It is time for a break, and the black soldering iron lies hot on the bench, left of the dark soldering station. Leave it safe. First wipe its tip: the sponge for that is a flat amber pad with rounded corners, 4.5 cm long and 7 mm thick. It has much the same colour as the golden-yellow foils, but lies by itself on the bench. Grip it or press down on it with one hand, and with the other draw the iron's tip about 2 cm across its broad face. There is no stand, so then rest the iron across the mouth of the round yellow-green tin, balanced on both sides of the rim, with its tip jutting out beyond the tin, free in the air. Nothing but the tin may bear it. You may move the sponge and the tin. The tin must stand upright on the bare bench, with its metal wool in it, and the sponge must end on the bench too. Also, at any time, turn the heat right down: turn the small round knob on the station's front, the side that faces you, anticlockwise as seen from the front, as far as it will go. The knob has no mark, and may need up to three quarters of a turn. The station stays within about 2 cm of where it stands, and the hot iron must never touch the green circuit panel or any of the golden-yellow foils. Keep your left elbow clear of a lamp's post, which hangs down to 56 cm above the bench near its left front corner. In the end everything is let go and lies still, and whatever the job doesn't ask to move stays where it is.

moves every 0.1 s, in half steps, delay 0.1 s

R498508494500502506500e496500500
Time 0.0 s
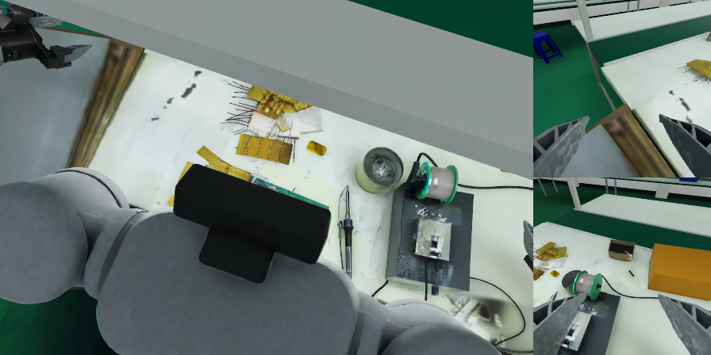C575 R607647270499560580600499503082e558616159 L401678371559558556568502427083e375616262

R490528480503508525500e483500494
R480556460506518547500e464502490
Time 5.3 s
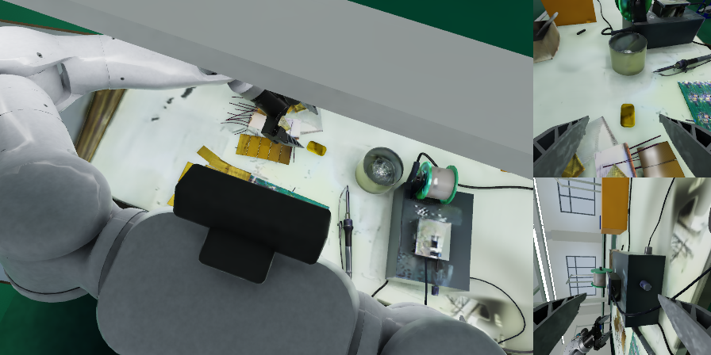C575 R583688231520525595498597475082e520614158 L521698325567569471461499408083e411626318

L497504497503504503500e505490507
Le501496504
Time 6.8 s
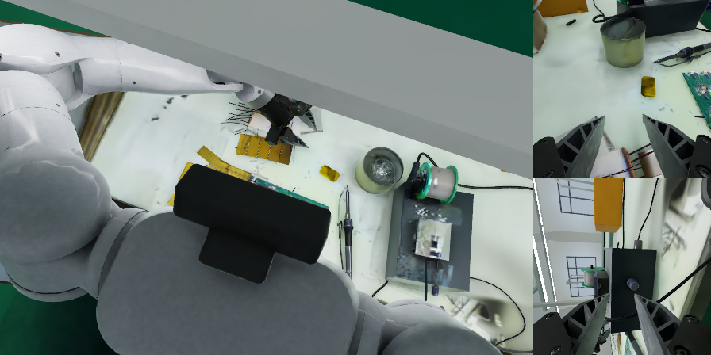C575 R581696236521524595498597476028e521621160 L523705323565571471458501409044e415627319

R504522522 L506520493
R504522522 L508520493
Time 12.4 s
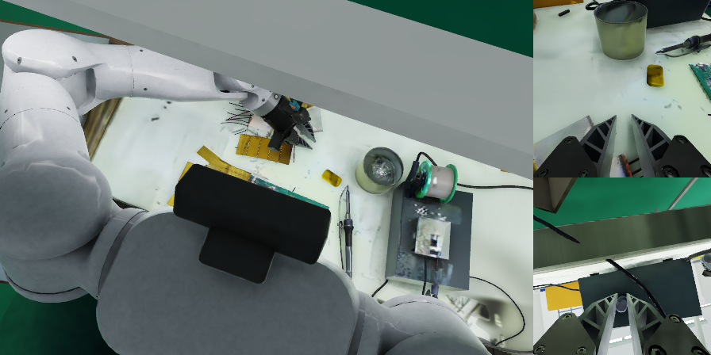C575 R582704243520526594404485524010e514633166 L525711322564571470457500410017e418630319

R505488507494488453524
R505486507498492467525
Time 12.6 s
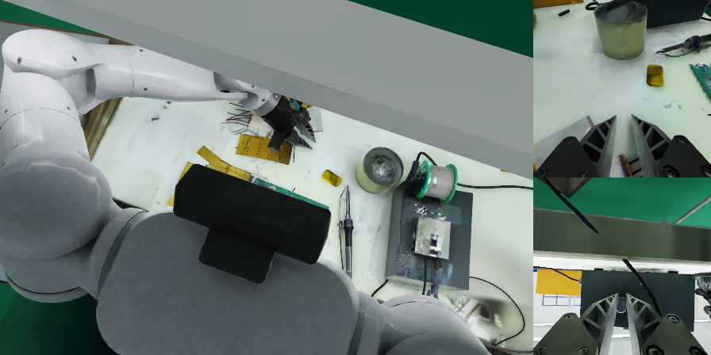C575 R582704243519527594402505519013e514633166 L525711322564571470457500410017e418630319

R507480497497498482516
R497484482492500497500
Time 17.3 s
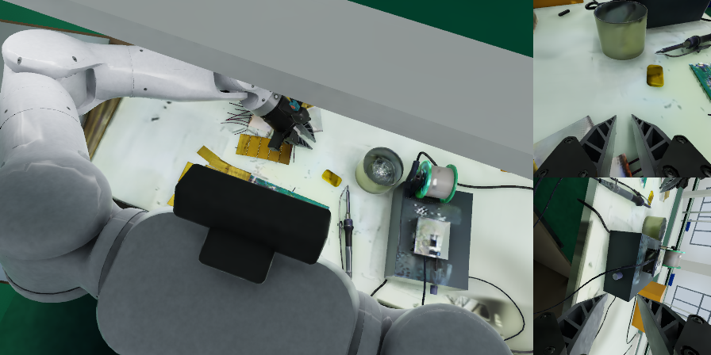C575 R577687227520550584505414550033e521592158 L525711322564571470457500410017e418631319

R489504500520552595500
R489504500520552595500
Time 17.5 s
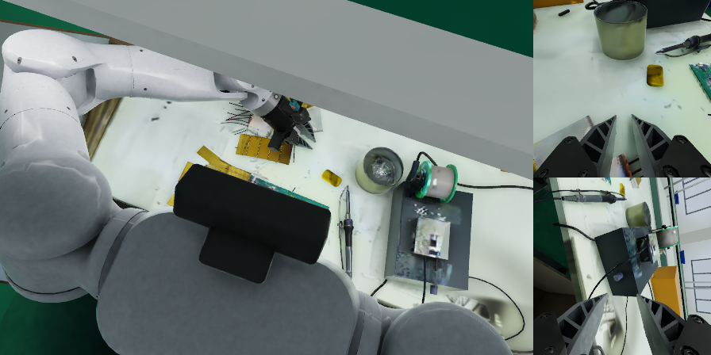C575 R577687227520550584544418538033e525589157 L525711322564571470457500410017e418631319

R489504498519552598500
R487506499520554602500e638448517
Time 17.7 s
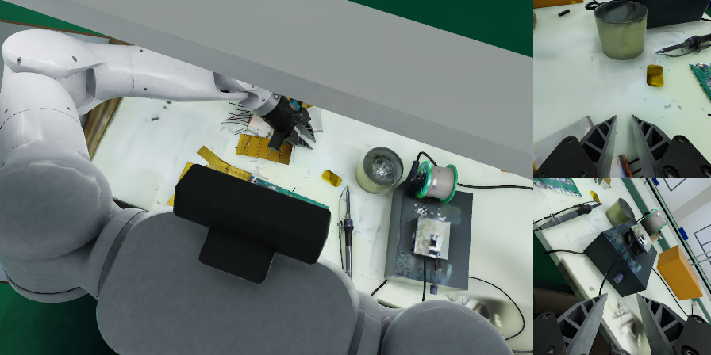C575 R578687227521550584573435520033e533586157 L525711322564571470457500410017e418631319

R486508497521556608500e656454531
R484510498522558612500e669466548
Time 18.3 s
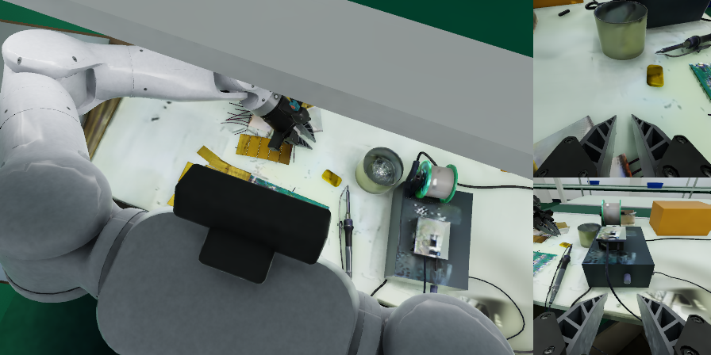C575 R577688227518550584598499479033e562578164 L525711322564571470457500410017e418631319

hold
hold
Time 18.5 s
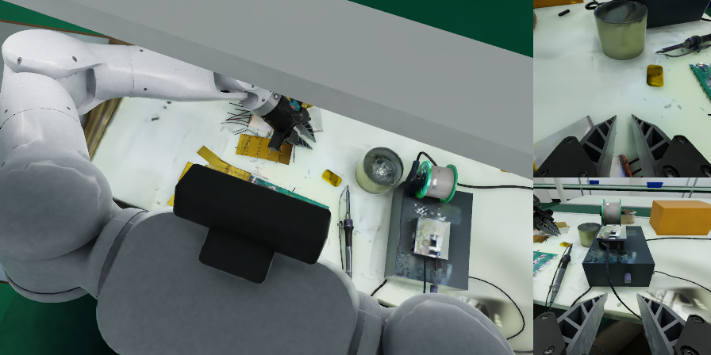C575 R576688227518551584598499479033e562578164 L525711322564571470457500410017e418631319

L506482487500502500527
L511464474500502500527
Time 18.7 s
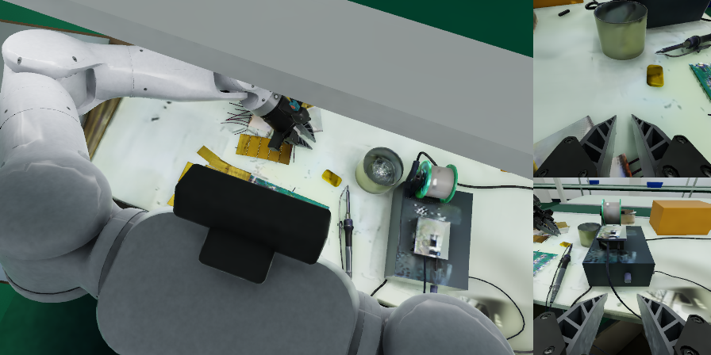C575 R576688226518551584598499479033e562578164 L525711321564571469457500410022e418630319

L521468460499510498517
L526484451501518497500
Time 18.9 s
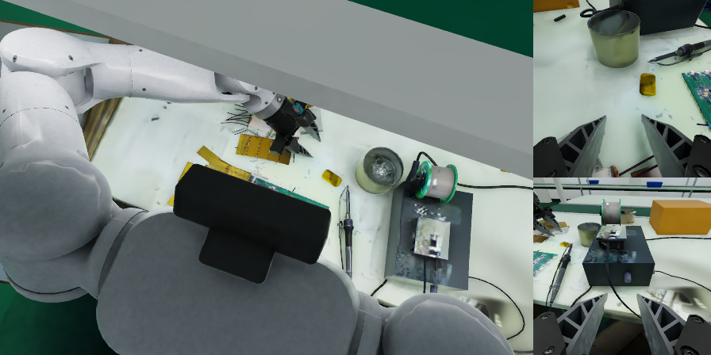C575 R576688226519551584598499479033e562578164 L526708318563571468455500411042e418630320

L530496439502522499500
L530498435500524500500
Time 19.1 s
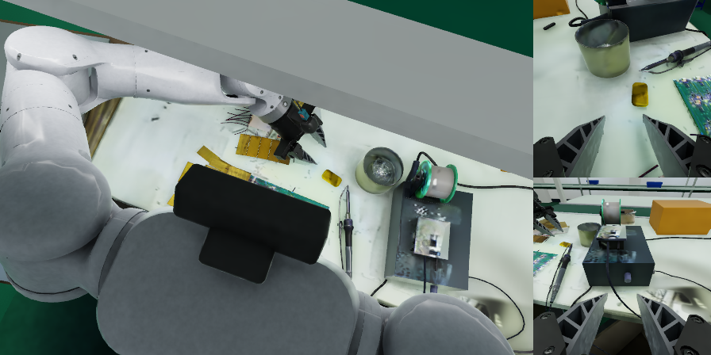C575 R576688226519551584598499479033e562578164 L529707313561570464449500414044e420630320

L521510455500516500500
L511522479
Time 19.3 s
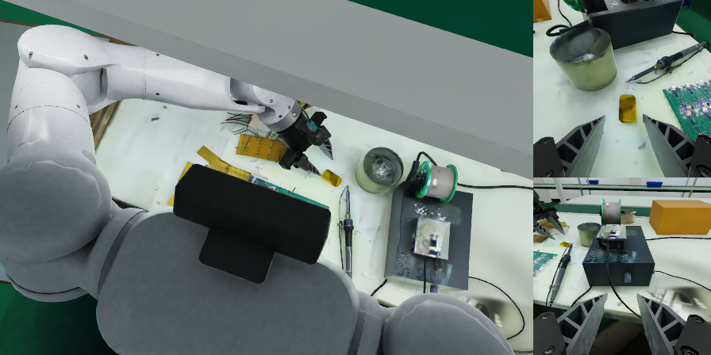C575 R576688226519551584598499479033e562578164 L532707307558570460443500418044e423631321

L502524495
L499520498
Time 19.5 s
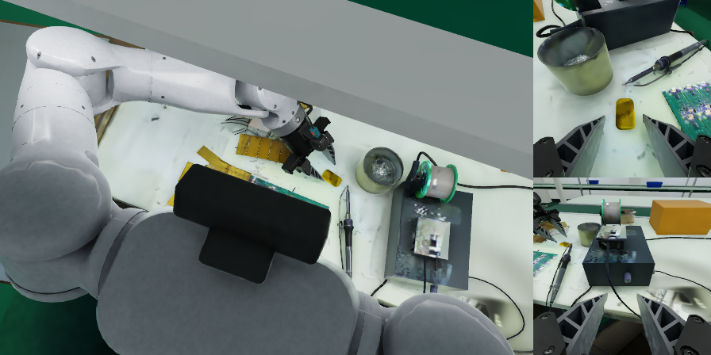C575 R576688226519551584598499479033e562578164 L533709305558570459442501419044e425632321

L501512502
L498510501
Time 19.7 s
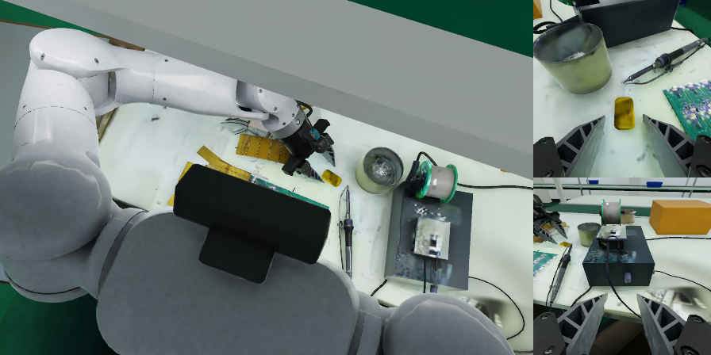C575 R576688226519551584598499479033e562578164 L533710305558570459442500419044e426633321

L500506500500500500472
L499504503500500500472
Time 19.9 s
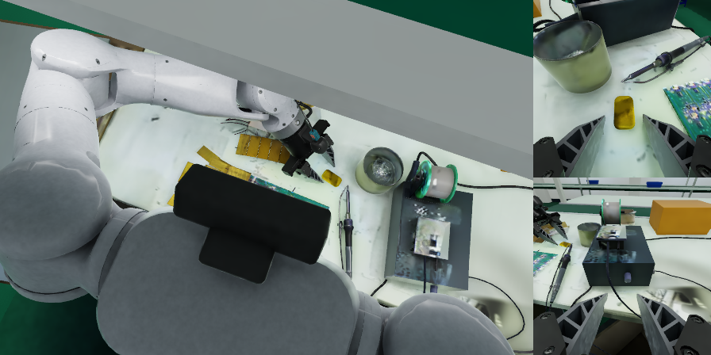C575 R576688226519551584598499479033e562578164 L533711305558570459442500419044e426633321

L501502502500500500483
L499502503500500500492
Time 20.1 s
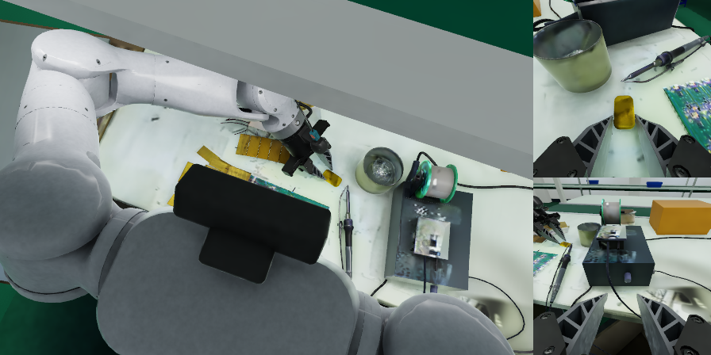C575 R576688226519551584598499479033e562578164 L533711305558570459442500419025e426633321

L498502501500500500492
L498502501500498500492
L495488510
L490476519500496500490
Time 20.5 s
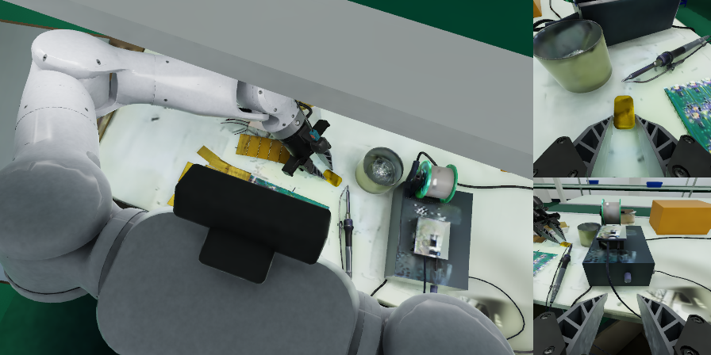C575 R576688226519551584598499479033e562578164 L533711305558570459442500419025e426633321

L484478543500482500490
L479486556500472500490
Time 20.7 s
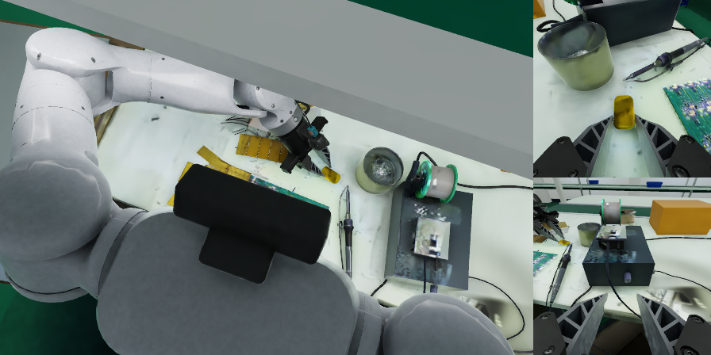C575 R576688226519551584598499479033e562578164 L532710306558570459443500418025e425632321

L483496539500480500490
L486498529500484500490
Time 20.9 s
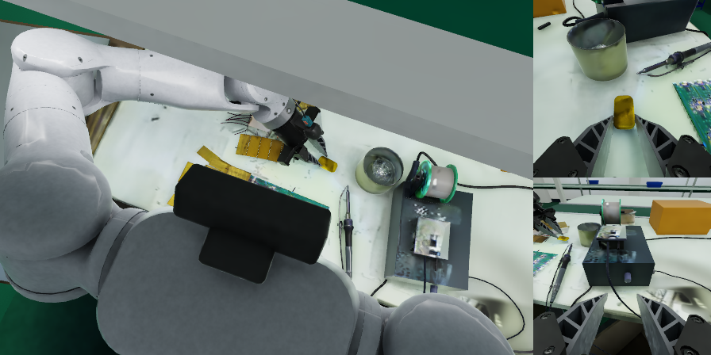C575 R576688226519551584598499479033e562578164 L530708313562571466452500412025e420631320

L488496530500482500490
L485498534500480500490
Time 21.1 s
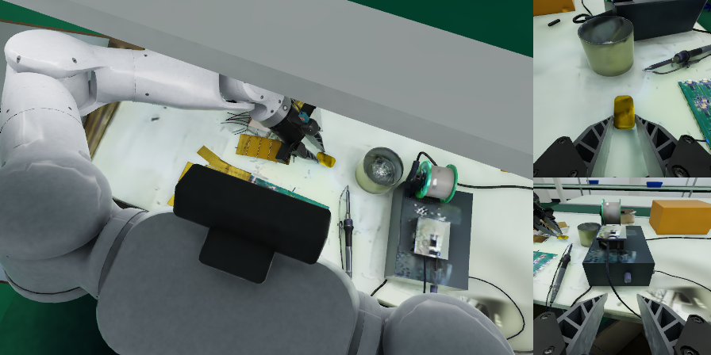C575 R576688226519551584598499479033e562578164 L528708315564571470457500410025e418631319

L489498526500484500490
L491498516500490500490
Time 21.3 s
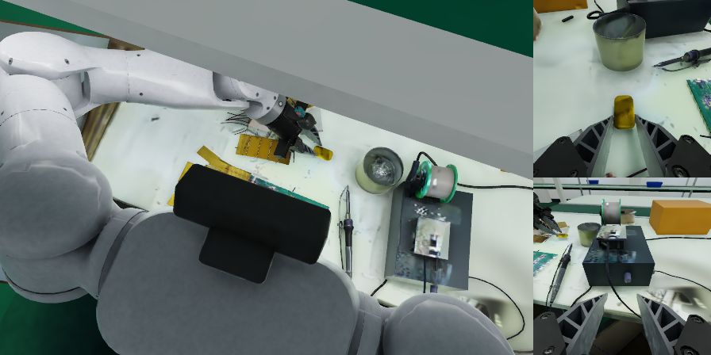C575 R576688226519551584598499479033e562578164 L527708318566571474463500407025e416631318

L495502510
L497506510
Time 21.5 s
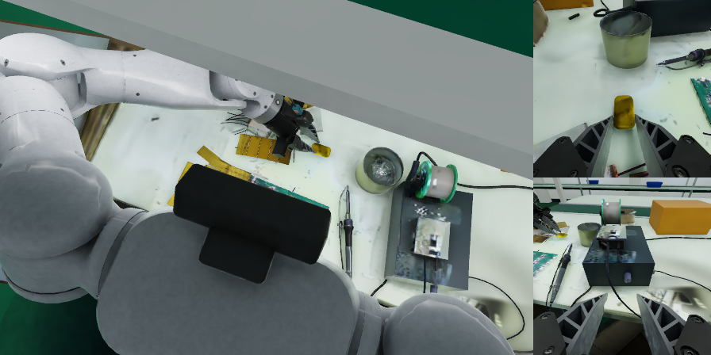C575 R576688226519551584598499479033e562578164 L526709320566571476466500406025e415631318

L495510510
L497510508
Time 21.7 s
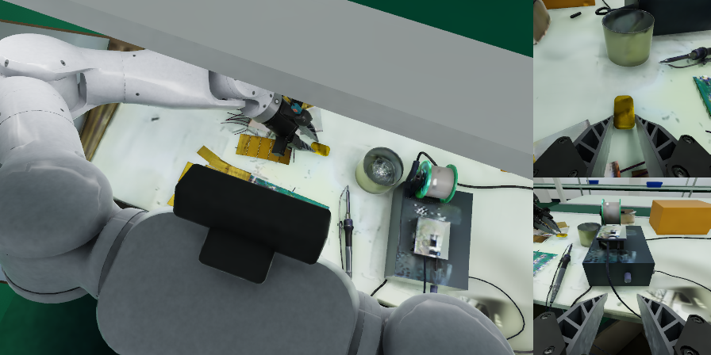C575 R576688226519551584598499479033e562578164 L526709321567571476466500406025e415631318

L498508505
L499508503
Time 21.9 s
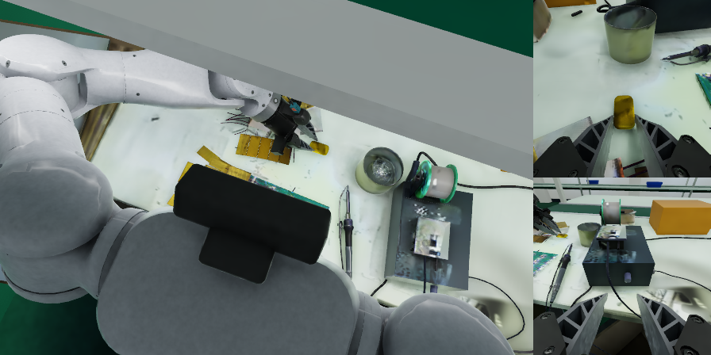C575 R576688226519551584598499479033e562578164 L526710322567571476466500406025e415631318

L500510500
L501506497
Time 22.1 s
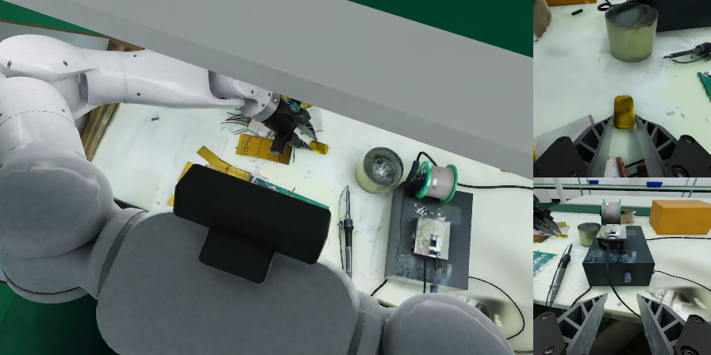C575 R576688226519551584598499479033e562578164 L525711322567571476466500406025e415631318

hold
hold
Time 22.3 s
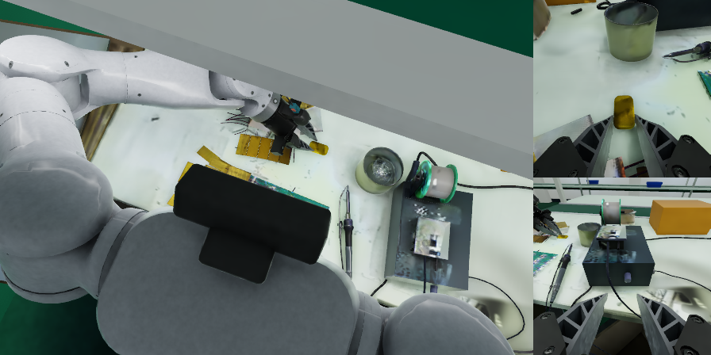C575 R576688226519551584598499479033e562578164 L526711322567570476466500406025e416631318

hold
R491508505499500503500e504504500
R471524520496498506500e505518496
R446544543493496509500e507536491
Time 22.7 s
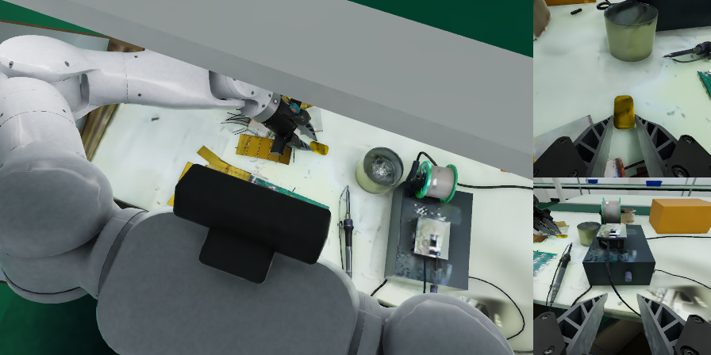C575 R576688226519551584598500478033e562579164 L526711322567570476466500406025e416631318

R425552566494494511500e510554487
R410550584495490508500e515568488
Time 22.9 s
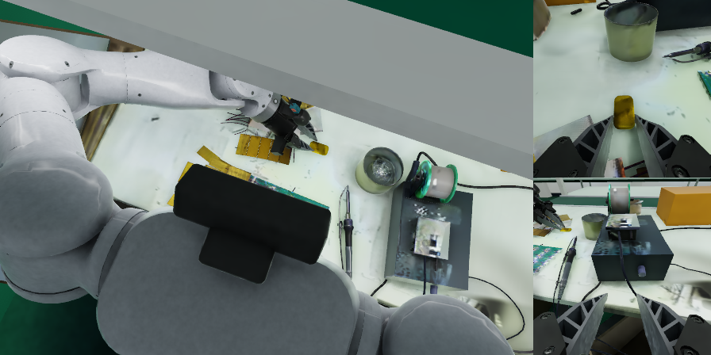C575 R569695231515556582598502480033e563583163 L526711322567570476466500406025e416631318

R406538595494486502500e516574492
R408522600497484497500e518576497
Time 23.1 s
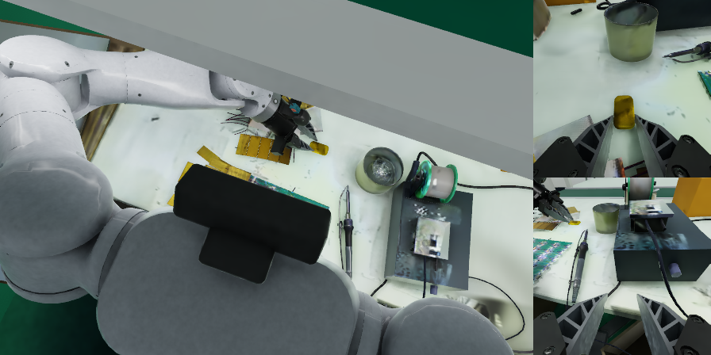C575 R560700239511559580599504484033e564590162 L526711322567570476466500406025e416631318

R421504600499484492500e520574501
R436490594501484487500e520568507
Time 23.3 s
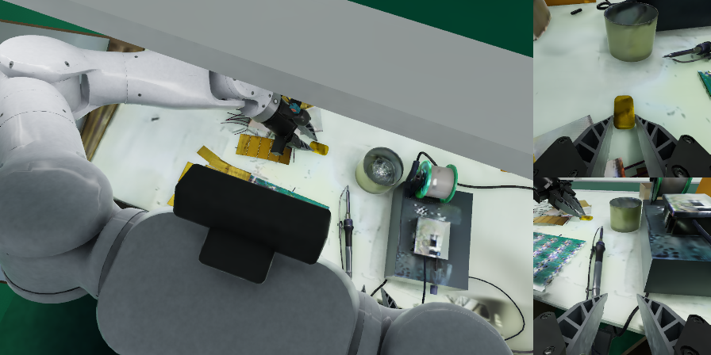C575 R551703248508561579599501489033e566597161 L526711322567570476466500406025e416631318

R452478581504486483500e518558508
R468476562505490485500e514544509
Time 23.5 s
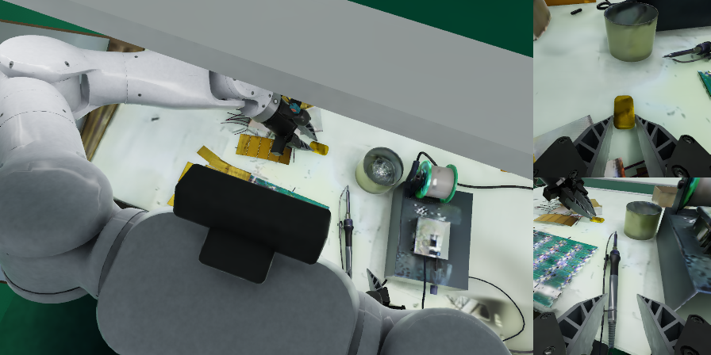C575 R546702254507561579600497493033e567602162 L526711322567570476466500406025e416631318

R483482539503494490500e511528506
R492492518e506512504
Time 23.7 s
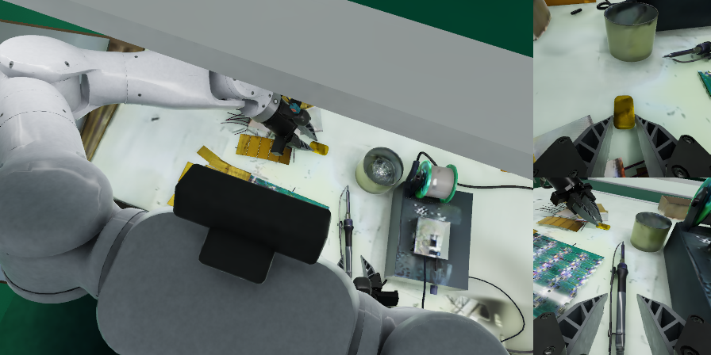C575 R542699261508559580599490497033e569607163 L526711322567570476466500406025e416631318

R498498505
hold
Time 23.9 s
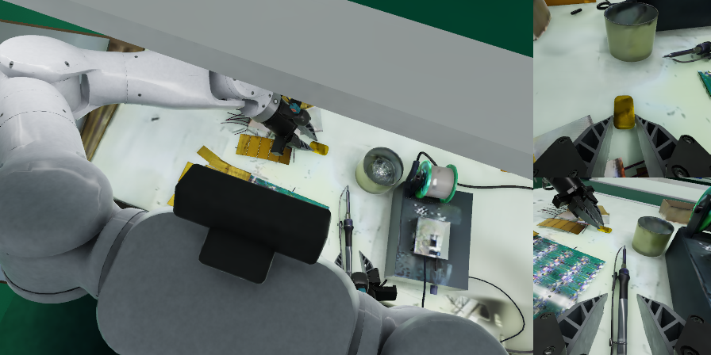C575 R542699263508559580599489498033e569608163 L526711322567570476466500406025e416631318

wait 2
R503510507
R503520514496500500500
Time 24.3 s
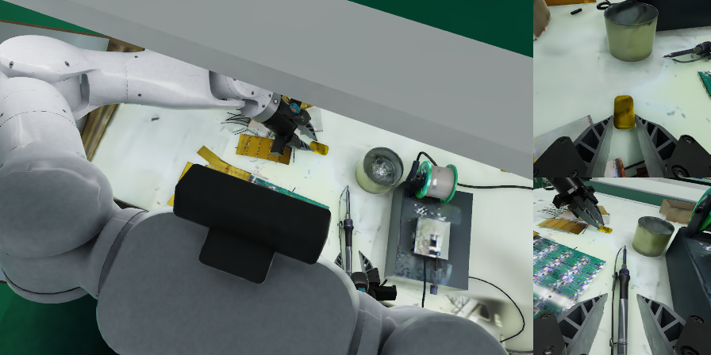C575 R542699263508559580599489498033e569608163 L526711322567570476466500406025e416631318

R505526517494502500500
R504524520494502502500
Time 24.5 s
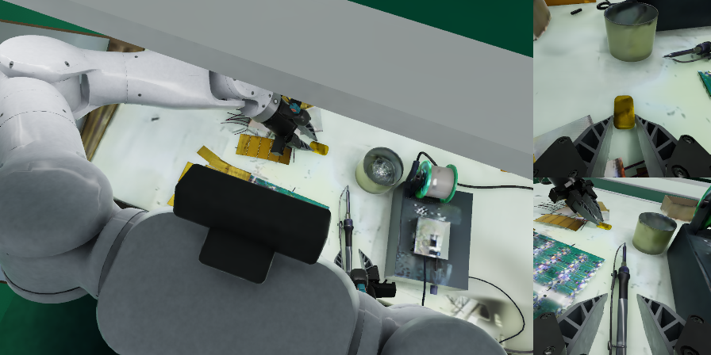C575 R542701264508561579599489498033e569611163 L526711322567570476466500406025e416631318

R503524518494500502500
R504524520496500500500
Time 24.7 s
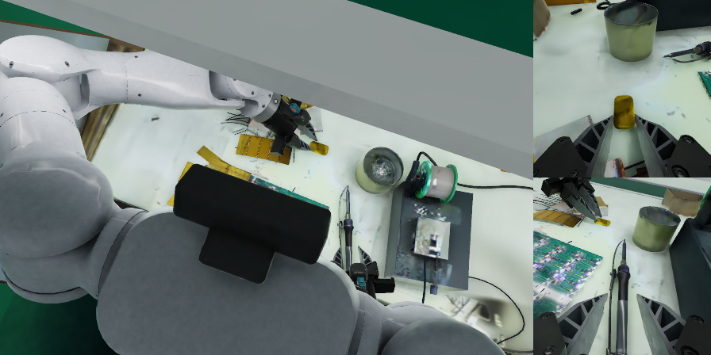C575 R542704266508563578599490498033e568614163 L526711322567570476466500406025e416631318

R503518514
R502518512
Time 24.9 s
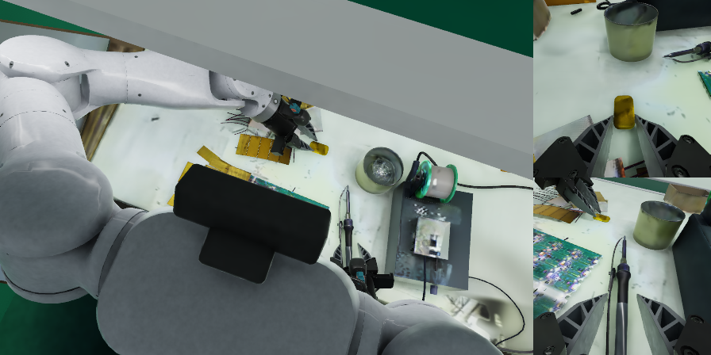C575 R543706267509564577599489498033e568617164 L526711322567570476466500406025e416631318

R504526509
R503522507498502501495
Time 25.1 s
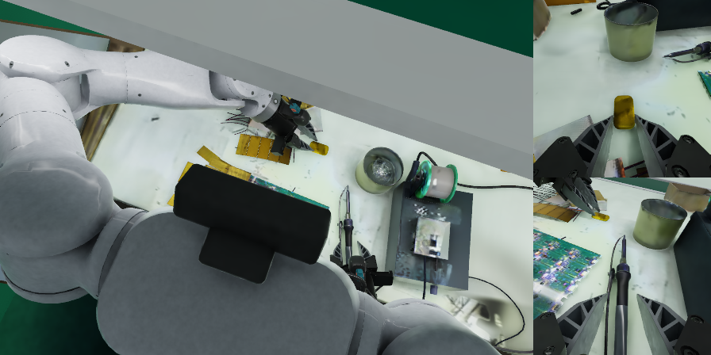C575 R543708268509564577599489498033e567619164 L526711322567570476466500406025e416631318

R501514504498502501495
R500506500500500500468
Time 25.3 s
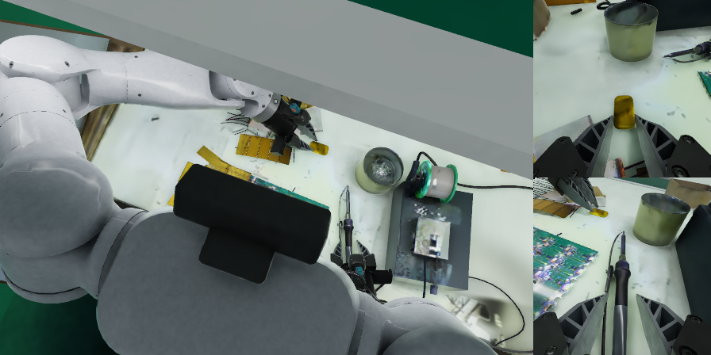C575 R544710269509564576599489497030e566621164 L526711322567570476466500406025e416631318

R499504498500500500470
R497502499500500500484
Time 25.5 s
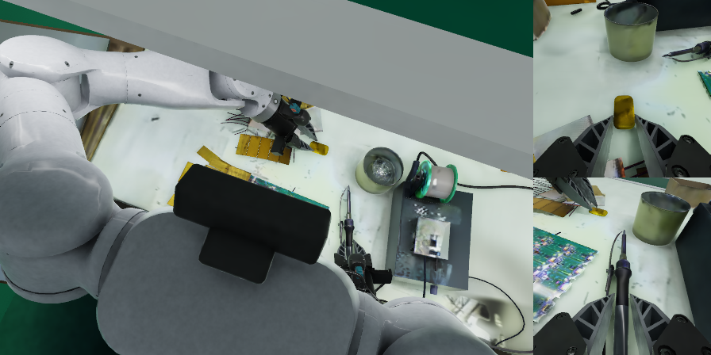C575 R544710269509564576599489497017e566621164 L526711322567570476466500406025e416631318

R497502499500500500484
R500502500500500500484
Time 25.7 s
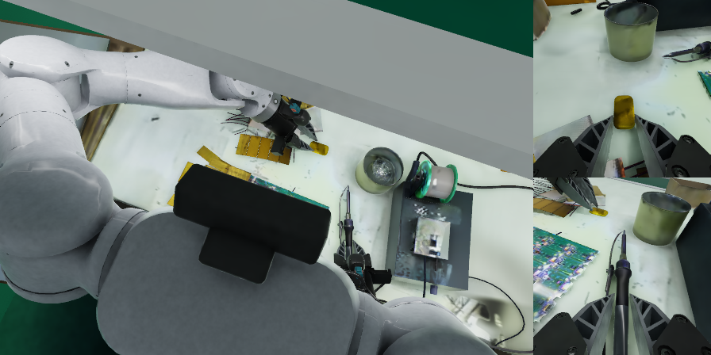C575 R543710269509564576599489497017e566622164 L526711322567570476466500406025e416631318

R497492503
R497482508
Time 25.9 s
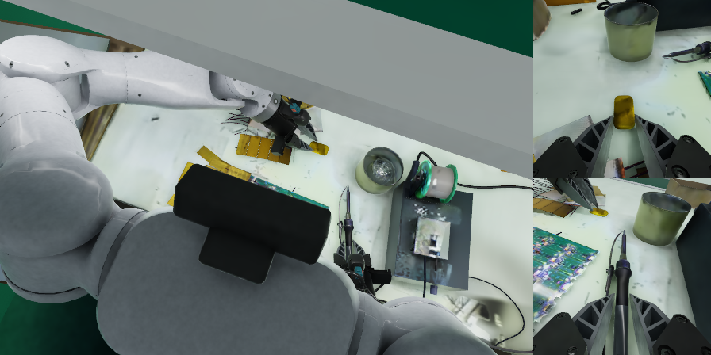C575 R543710269509564576599489497017e566622164 L526711322567570476466500406025e416631318

R496480517500496504490
R495484521498492505490
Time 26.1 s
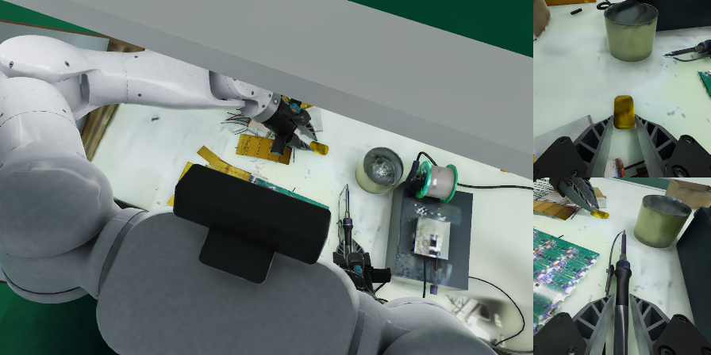C575 R543708270508564576599490498017e566621164 L526711322567570476466500406025e416631318

R496488527496490506490
R497490531497490508490
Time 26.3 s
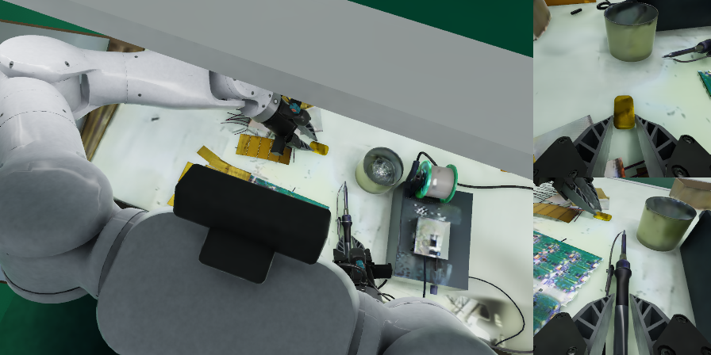C575 R542708272505566575600492501017e568621165 L526711322567570476466500406025e416631318

R499490535498488507490
R498492533498488507490
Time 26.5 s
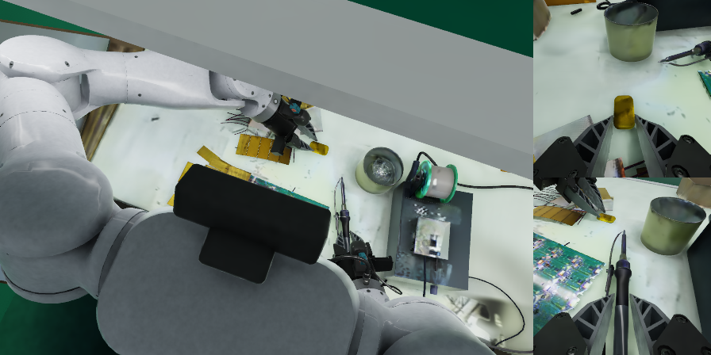C575 R541707274500567574600496504017e570622166 L526711322567570476466500406025e416631318

R498490533498488507490
R499490535498488505490
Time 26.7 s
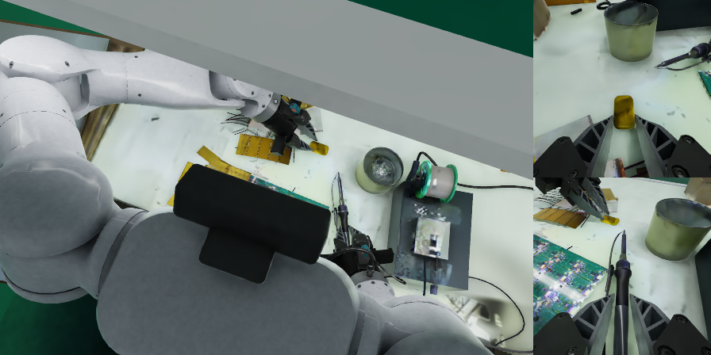C575 R541707277495568573600499508017e572624168 L526711322567570476466500406025e416631318

R499490535498488505490
R499490535498490507490
